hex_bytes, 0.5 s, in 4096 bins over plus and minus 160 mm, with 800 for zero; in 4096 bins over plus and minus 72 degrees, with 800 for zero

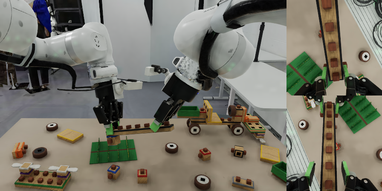R 45 322 580, -51 86 0, 43 25 87, 53. L -96 371 635, 18 92 -36, -43 -25 -87, 32. Camera 528, 0 36 93, 100 0 0

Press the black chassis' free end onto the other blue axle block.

7F68008378047FB7F7FE8800800800800800800FF5
